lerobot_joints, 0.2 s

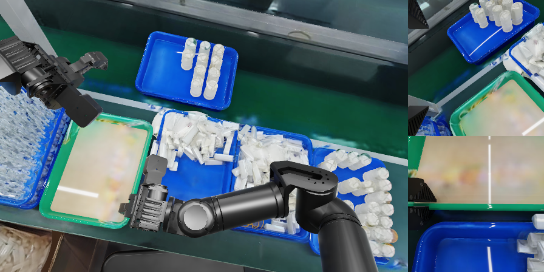R joints -56 -20 98 -115 -137 -25 -64, 258 138 21, 8 38 -92, -19 -90 -39, 5. L joints -128 56 -131 -108 -2 3 -49, 547 216 244, 50 -15 -85, -52 73 -44, 108. Camera 163 16 907, 34 -11 -93, -4 -99 10
{"right_j1.pos": -55.5, "right_j2.pos": -19.7, "right_j3.pos": 98.0, "right_j4.pos": -115.5, "right_j5.pos": -137.3, "right_j6.pos": -24.7, "right_j7.pos": -64.0, "right_grip.pos": 5, "left_j1.pos": -128.4, "left_j2.pos": 55.7, "left_j3.pos": -131.0, "left_j4.pos": -108.4, "left_j5.pos": -1.7, "left_j6.pos": 2.7, "left_j7.pos": -48.7, "left_grip.pos": 100}

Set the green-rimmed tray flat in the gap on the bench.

{"right_j1.pos": -55.5, "right_j2.pos": -19.8, "right_j3.pos": 98.1, "right_j4.pos": -115.6, "right_j5.pos": -137.3, "right_j6.pos": -24.7, "right_j7.pos": -63.9, "right_grip.pos": 17, "left_j1.pos": -128.4, "left_j2.pos": 55.7, "left_j3.pos": -131.0, "left_j4.pos": -108.4, "left_j5.pos": -1.7, "left_j6.pos": 2.7, "left_j7.pos": -48.7, "left_grip.pos": 100}
